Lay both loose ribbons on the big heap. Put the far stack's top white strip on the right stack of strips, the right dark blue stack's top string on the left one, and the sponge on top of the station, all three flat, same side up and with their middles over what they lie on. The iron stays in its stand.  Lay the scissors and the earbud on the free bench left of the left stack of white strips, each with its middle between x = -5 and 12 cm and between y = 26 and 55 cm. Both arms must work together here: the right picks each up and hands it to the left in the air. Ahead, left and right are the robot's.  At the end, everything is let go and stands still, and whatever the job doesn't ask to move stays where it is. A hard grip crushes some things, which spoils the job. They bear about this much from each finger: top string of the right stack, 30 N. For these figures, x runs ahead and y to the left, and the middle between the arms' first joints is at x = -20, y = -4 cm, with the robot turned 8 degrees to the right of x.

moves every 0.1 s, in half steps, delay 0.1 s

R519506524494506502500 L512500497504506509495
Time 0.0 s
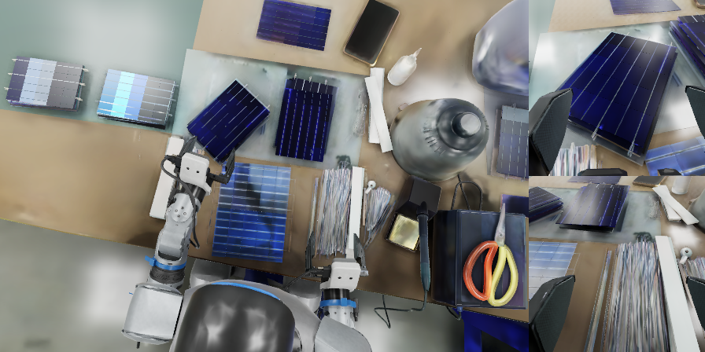C581 R534700255505533594600504494082e528665169 L474698300530529591595500469082e447691218

R537510546490510501500 L521498492509510518495
R550516555484514502500 L527498491513512526500
R547520544482514503500 L532498489514516529493
R541520537482512503500 L540496487517518535493
R538518534484512502500 L543498484518520539490
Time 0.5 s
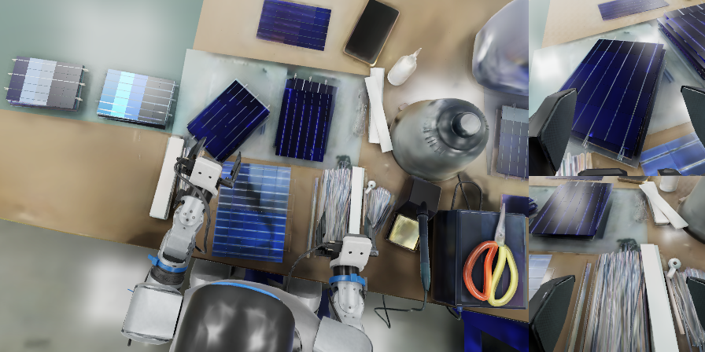C581 R542702266511539591599503487082e532674177 L479698298534527590590519460072e445691219

R538516534486510502500 L546494486520522538493
R537518530485510504500 L544494486522522538491
R536522528483510505500 L544494486522520538493
R535526524481510505491 L542498487521520540490
R535526522478508504491e530518552 L540500487521520540493
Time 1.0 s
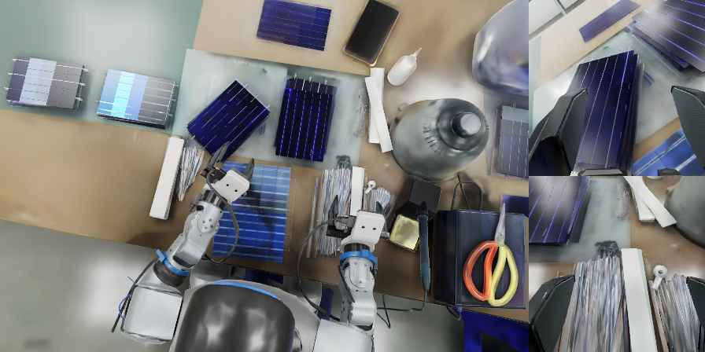C581 R548704272516547587598503481080e536681187 L488697295542524588575545452059e442690222

R532524519478508504487e532512550 L536504488521518540490
R529524515479506506491 L534506489521518540493
R525524510479506506484 L531508492523516540493
R526524506479506506488 L530510494523516540500
R524522504480504503483 L528514495525516539500
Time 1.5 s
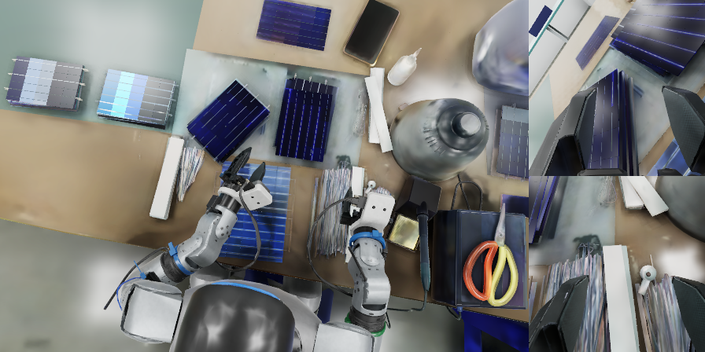C581 R554709276518560578597502477059e541685198 L497698292548523585551571452047e440689229

R524520504481504505488 L524514498525516541500
R522520505481504505483 L520520499527516540500
R522518505481504505488 L517520502529516538500
R519518503481502505484 L513522503526514535500
R518514504485502504489 L511516503525512531500
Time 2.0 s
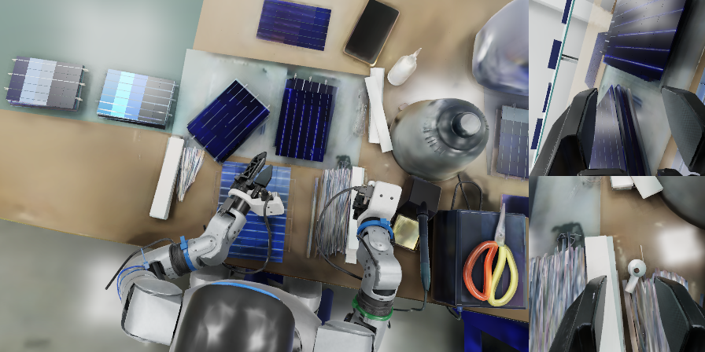C581 R558713277517570569597502474032e544685206 L502703291553522582523589461046e440688235

R515512502486502504494 L509514504521510525500
R511506503492502502500 L503506505517504516500
R507500502 L502504508514504515500
R505496503e514494498 L504504509517506516500
R503494505e516492498 L506506509520508520500
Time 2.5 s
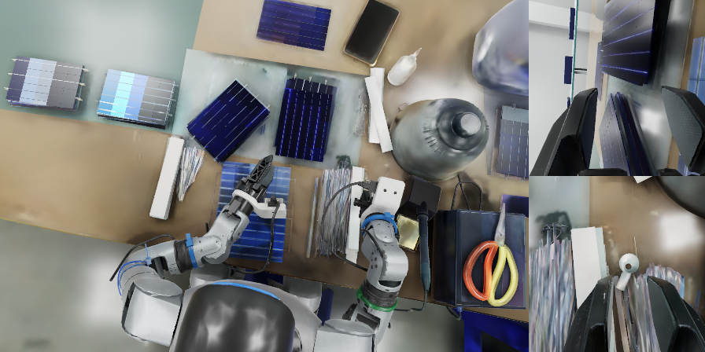C581 R560716276517576563596501473025e546685209 L504706291556521580505596471046e441688237

R502494506 L504508507517506518500
R498496507 L500502506513502511500
R503496505 L498496507508500506500
R503496503 L498492509505498503500
R502496501 L498492509
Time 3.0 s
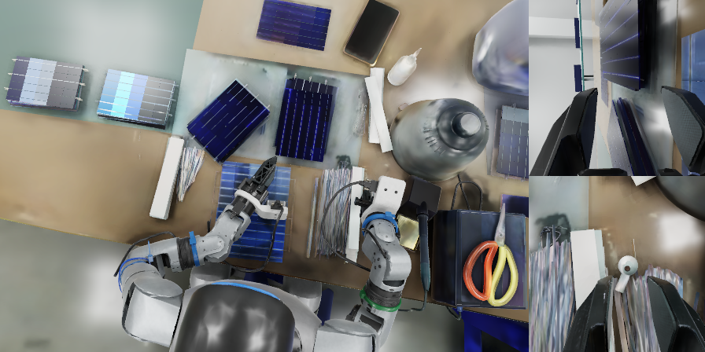C581 R559715276516576563596502473025e547684209 L505708291558521579496597476046e441687239

L496490509
L496490509
L498492507
L500494506
L499496504
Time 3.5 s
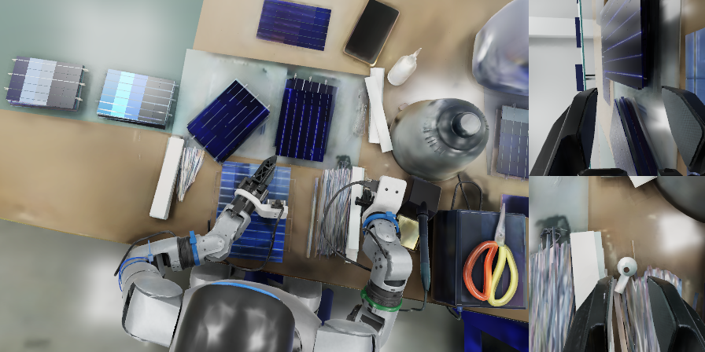C581 R560715276516576563596502473025e547684209 L505708291557521580496597478046e441687239

hold
hold
hold
R501512512 L510504514
R504524524 L519508526
R504532524 L525514533
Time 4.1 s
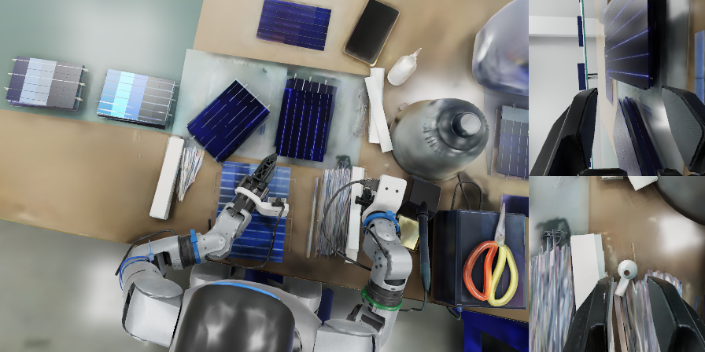C581 R560716278516575564596502473025e548684209 L506707293557519580496598479046e442687240

R504530515 L523518533
R503524510 L518514528
R504520507 L513512526
R503514503 L506508515
R501508502 L504506507
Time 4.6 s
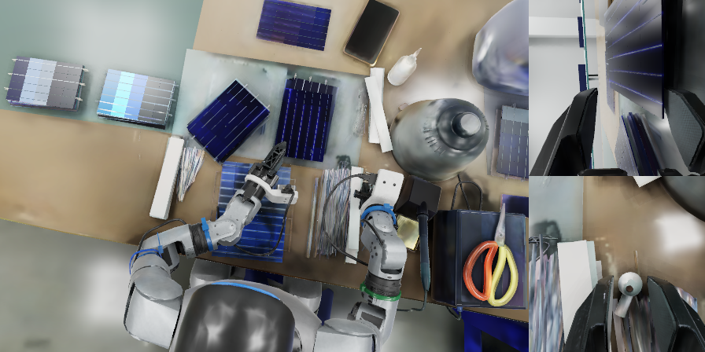C581 R561721281517576563596502473025e548684211 L510708300557519580496598479046e448687244

R500504500499500498492 L501498502498500499492
R500502500499500498492 L501490502499500498492
R500502500500500500488 L500482500498500499485
R499502498498500501492 L500478500499500498485
R499502498498500501493 L501478502500500500485
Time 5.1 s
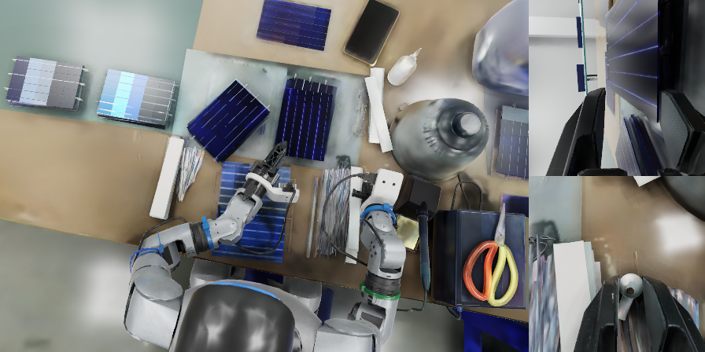C581 R561721281517575564596501473016e548684211 L511706300557520580496597478028e448687245

R499502498498500501494 L502478501502500499485
R495482495502496499494 L502486501502500499486
R490464492504494499490 L502492499500502500489
R476448496510486499490 L502498499500502500492
R469448500512480499490 L502498499500502500494
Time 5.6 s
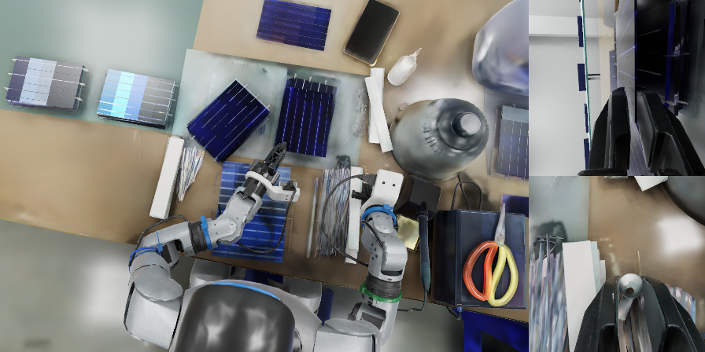C581 R560718280515575565597501475016e548683210 L511704300556520580496598478004e447687246

R467456500512478499490
R473466501510482499490
R484482500506490500490 L501492498
R492492500 L501484498
R496498499 L499480498
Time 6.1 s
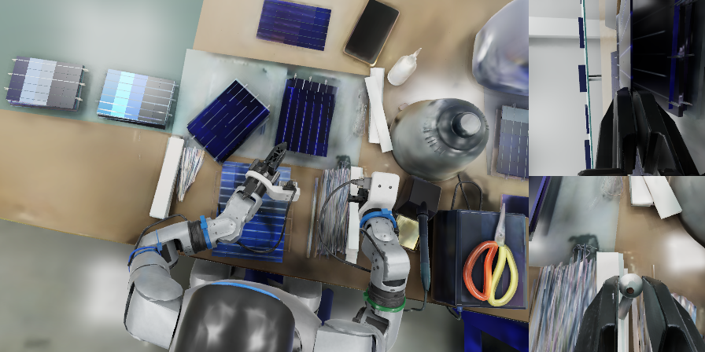C581 R555711281509570571599501486016e550683209 L511703300557520580496598478001e447687246

R496498499500498500504 L498484501
R496498499500498500490 L500482500
R498500499500498500494 L501482502
R498500501500500500494 L501478502
R500500500500500500494 L501478502
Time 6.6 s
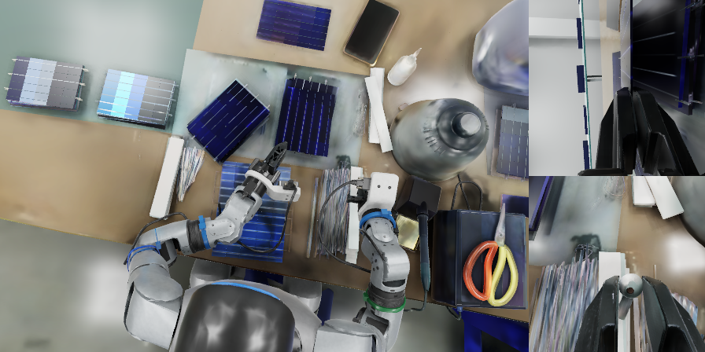C581 R555710281509570571599501487016e550682208 L511700300557521579496597477001e447686247

L500482500
L498488501
L499494502
L499494502
L501496502
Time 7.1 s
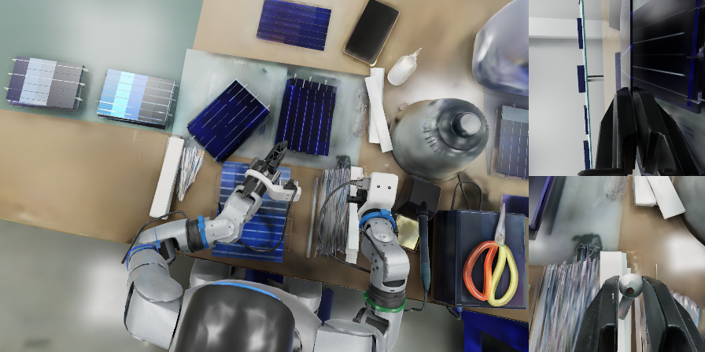C581 R555710281508570571599501487016e550682208 L511698300557521579496597478001e446686247

L501494502
L501496502
hold
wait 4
L469500500500498500499
L440498499
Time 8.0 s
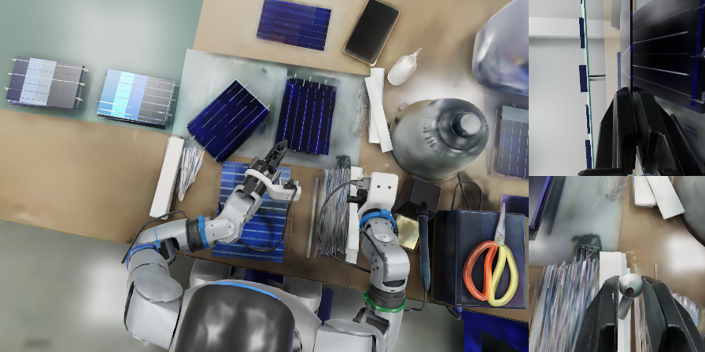C581 R555710281508570571599501487016e550682208 L510698300557520580496598479001e445685247

L427494498498496499499
L429490498495496495499
L427490498495496495499
L427492498497498495499
L429490498497498495499
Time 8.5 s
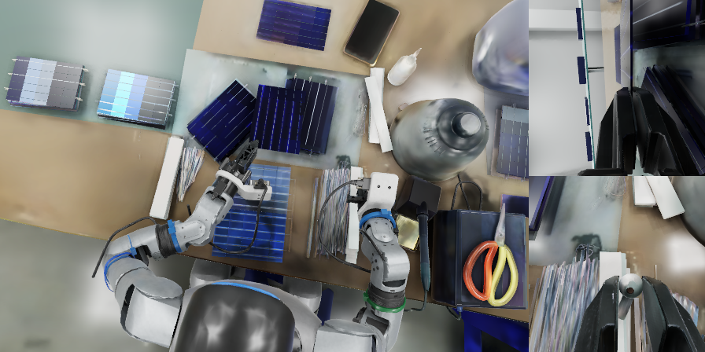C581 R555710281508570571599501487016e550682208 L494698300554522581495597478001e433681243

L425490499497498495499
L428490500497496495499
L426490501497496495499
L424490501497496495499
L424490501497496495499
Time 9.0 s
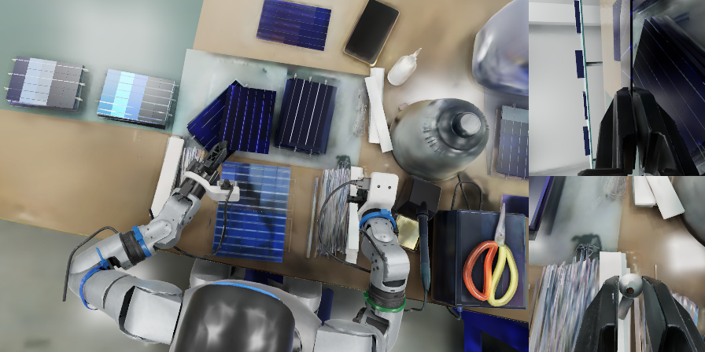C581 R555710281508570571599501487016e550682208 L477697300552523582495597476001e421672237

L433498503498496494499
L435508505499494496499
L456520505
L474528505
L488522503
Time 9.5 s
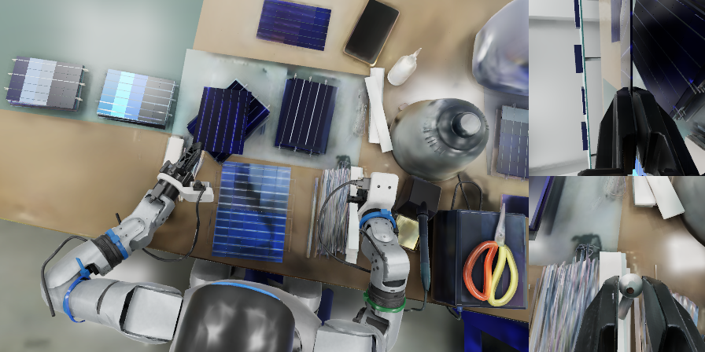C581 R555710281508570571599501487016e550682208 L465698300551522583497597476001e416665233

L492516500
L494514500498500501524
L494518502498500501524
L494524502498500501537
L492526502498498501523
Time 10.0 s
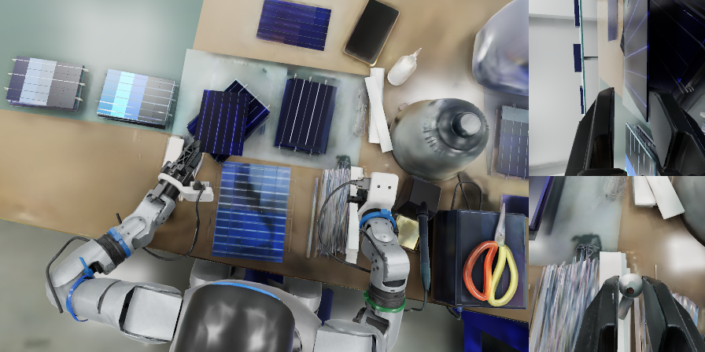C581 R555710281508570571599501487016e550682208 L465702300552521583499597476032e417667233

L492526500494498502513
Re509494496 L492526500490498503500
R479498514504492499490e507496504 L494526500490498503500
R455494526506484498490 L494528500488498503500
R435494538508478498490 L492522500490498503500
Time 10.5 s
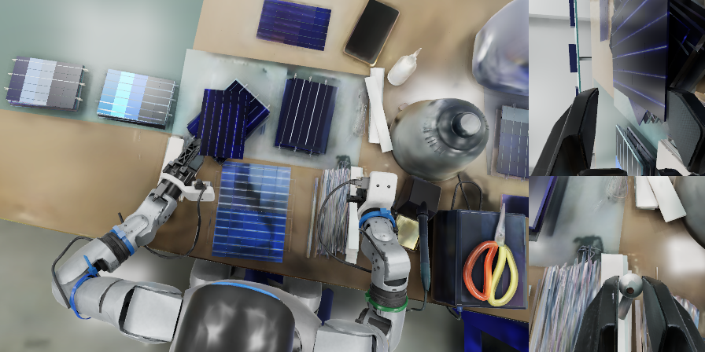C581 R551710283505568573600502491016e551682210 L465706300552525582498596472044e418669234

R430494541507476496490 L492514500494498502500
R426496542507474496490 L492508500
R451498525505482497490 L494506500
R450498523503480497490 L484504486
R439492528504476499490 L476502471
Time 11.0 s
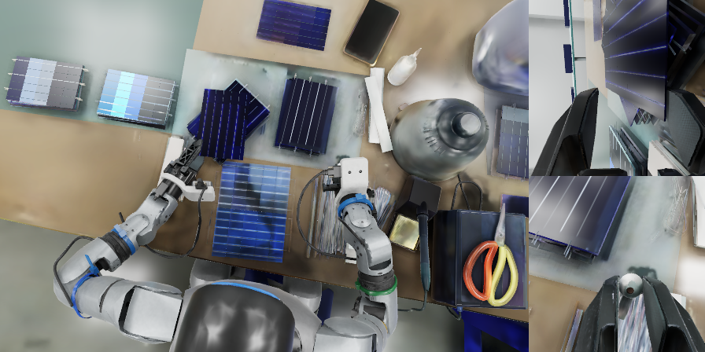C581 R540708290496565576600499506016e550682216 L465708300551526582497596471045e418669233

R432490532503472497490 L474498465
R426490526502470499490 L476478463
R421488523498466499490 L473466460
R434490517498472499490 L479466466
R434490509494468500490 L496448478503510495500
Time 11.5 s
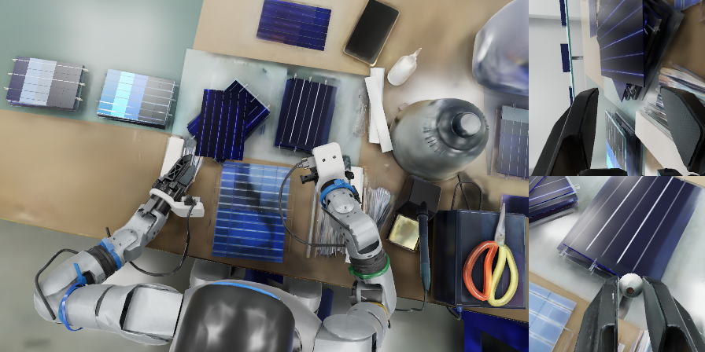C581 R525705297480563575596498528016e550680225 L459706291551528581495595470045e414662229

R429486506492462502490 L509434481504520493500
R424478503493456504490 L526442489506532492500
R432482499491456504490 L541458498507538488500
R441484495493456504490 L543476505507540488496
R449484493497454505490 L540492502505544495500
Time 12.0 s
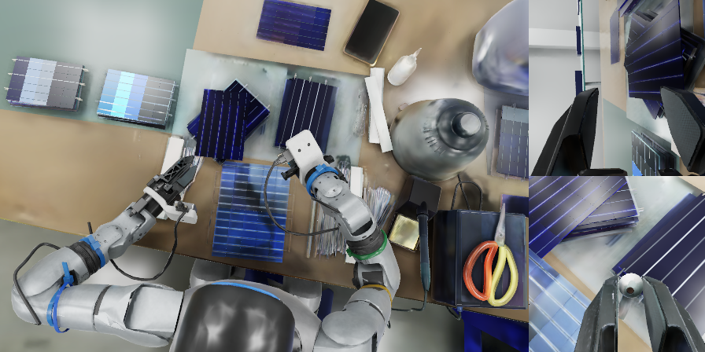C581 R511701299459566563584500554016e551675235 L464694289568520571496597476044e412653232

R456482491502454508490 L541502500503544497495
R459480492504456507490 L539504498503544497500
R465478493506456509490 L536506497501542498500
R469478492506456509490 L536506497501542498500
R473480493508456508490 L537504499501542498495
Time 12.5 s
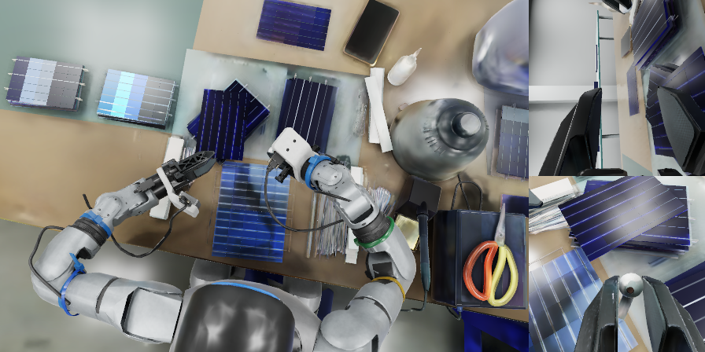C581 R501697296435562543558505581016e554668240 L476690291590510542495599487039e417660240

R473478493509456510490 L535504499501542498495
R478480493509460510490 L529504501501540498495
R482480496508466508490 L523504500501534498500
R485482498508472506490 L516506500500526500500
R490486501505482503490 L506506500498514501500
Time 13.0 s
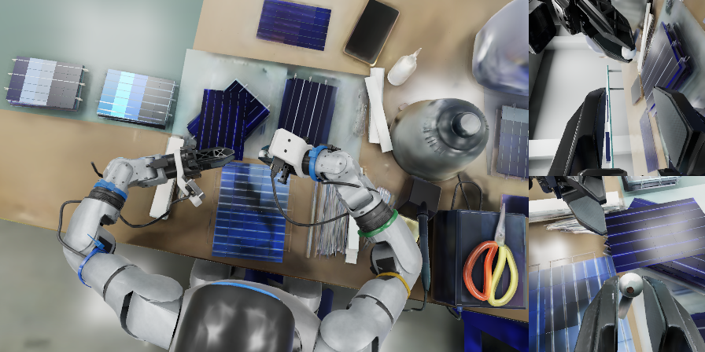C581 R496694293422557526534505594016e555664242 L484689291599506516495600493033e424666250

R495490503505492503490 L504502501498510501500
R498490507 L507498504499510498500
R498490507 L512494505501514496500
R500490506 L510496506501514498500
R500490506 L508498506501514498500
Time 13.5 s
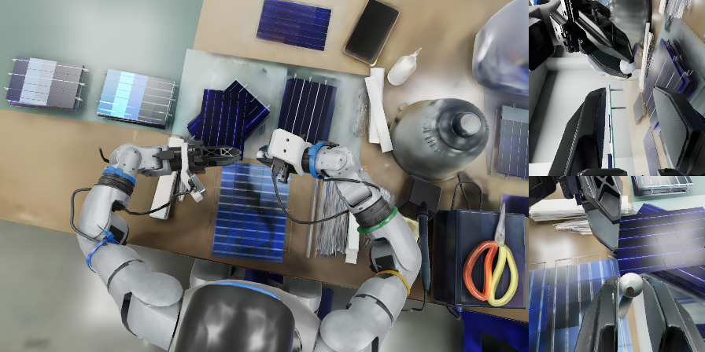C581 R495694293420556522529504596016e555664243 L487689291600505504495600495033e429666256

R500492506 L505498505501510498500
R499494504 L501500504
R499496502 L497500503
R499496502 L497496505
L498494507
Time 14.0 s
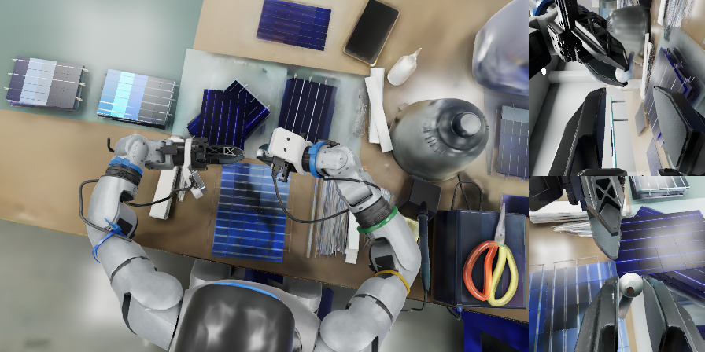C581 R495693294419555522529503596016e554664243 L488690291600505497495600496033e432666259

L498494507
L500494506
L499494504
L501494504
L501494502
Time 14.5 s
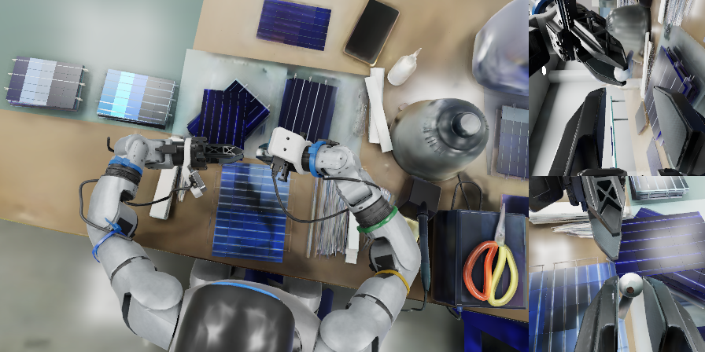C581 R495693294419555523529503596016e554664243 L488690292600505497495600496033e432665260

hold
hold
hold
hold
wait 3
L515502502
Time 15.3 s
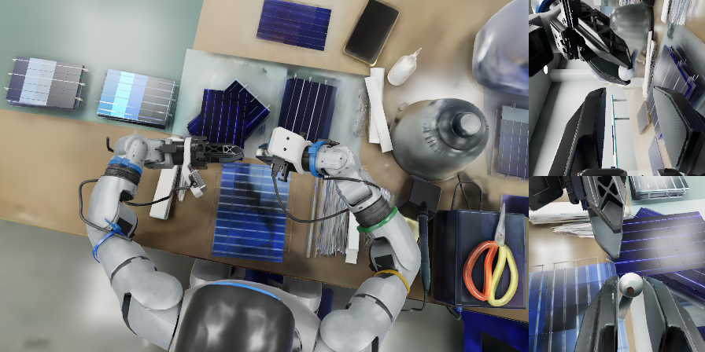C581 R495693294419555523529503596016e554664243 L488689292600504498496600496033e432666260

L528502503
L532500502
L528496503
L525496502
L523496502
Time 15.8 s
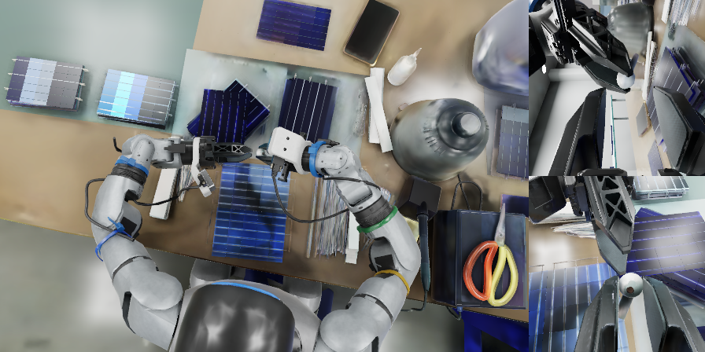C581 R495693294419555523529503596016e554664243 L493690292600505498495600496033e434667260

L521496501
L515498500
L517496502
L518498499
L518496499
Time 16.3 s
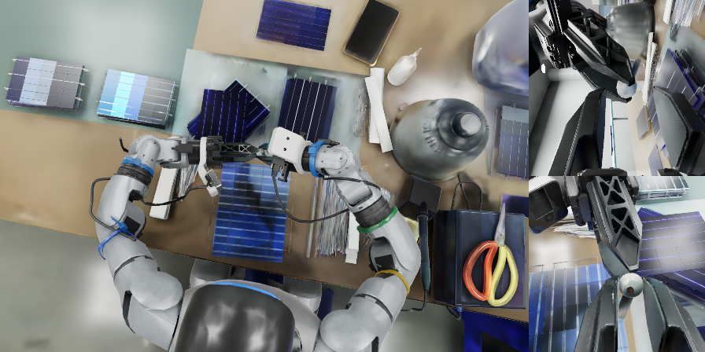C581 R495693294419555523529503596016e554664243 L496690292600505498495600495033e435668260

L513494501
L506496500
L504496501500500500494
L504496501500500500494
L504496501499500498488
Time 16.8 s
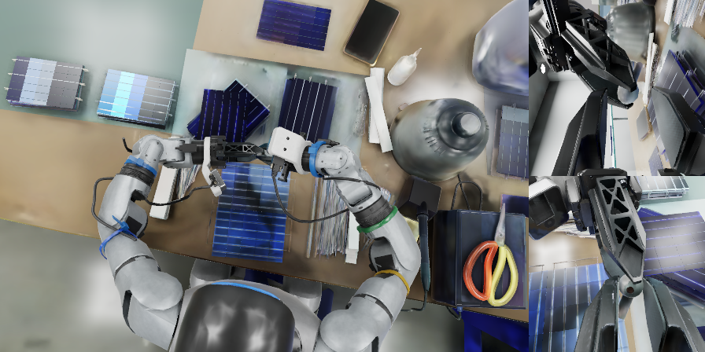C581 R495693294419555523529503596016e554664243 L498690293600505499495600495028e436668260

L502498499500500500488
L500498500500500500488
L500500500500500500490
L500498500500500500493
L500498500499500498495
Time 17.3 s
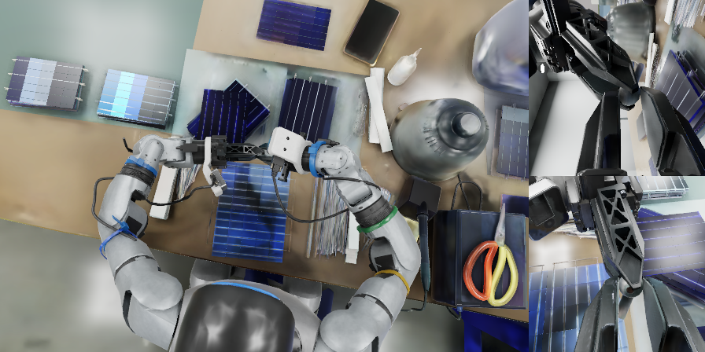C581 R495693294419555523529503596016e554664243 L498690293600505498495600496014e436668260

L500498500499500498495
L500498500499500498495
R499500498500500500517 L500498500500500500504
R501502498499500498517
R529496509499510498513
R557492520499518498500
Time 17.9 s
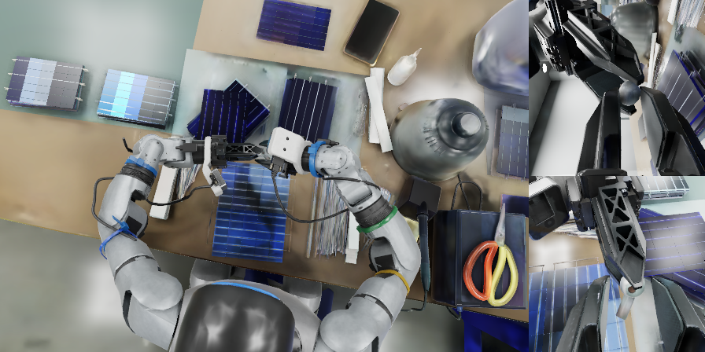C581 R495693294420555523529503596031e555664243 L498689293600504499496600495014e436668260

R553490521500518500500
R541498529501526502500 L471504501496492499500
R534510536502536499500 L444506506491480498500
R532512535502536499500 L442508507486468495500
R524508527502526499500 L463504508484462494500
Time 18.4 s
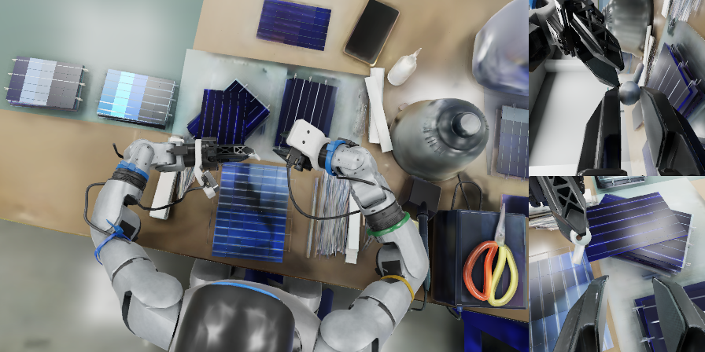C581 R506694301428557540549501587032e557664240 L490691293600505508495599490014e431669256

R518506520500520500500 L480500509483458492500
R515506519500520500500 L485498512484456494500
R515508519500520500500 L485500514484456494500
R515508519500520500500 L485500514482456494500
R515506519500518500500 L485504512482456494500
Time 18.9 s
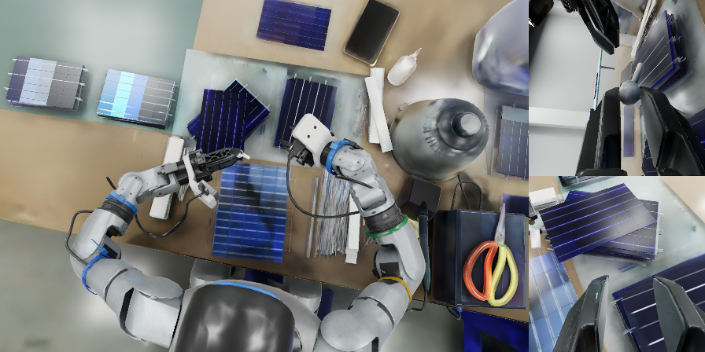C581 R510695305435557550561500579032e556665240 L486693294592505538505597476014e423671244

R517508518500520500500 L482506511482456496500
R519510518500520500500 L480506511482456496500
R519510518500520500500 L480506509482456496500
R519508518500520500500 L477510506480456495500
R519508516500520500500 L474512505480458495500
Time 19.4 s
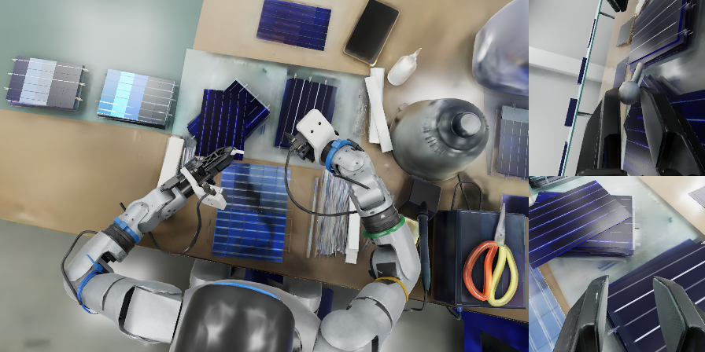C581 R513697309443557560572499569032e555667239 L483695295576509565518592466014e421673234

R521510515500520500500 L470512504478458493500
R521510515500518500500 L467512500477458492500
R521510515499518498500 L462514497477460490500
R522510515499520498500 L458516497477460490500
R524510512499520498500 L454516498477462490500
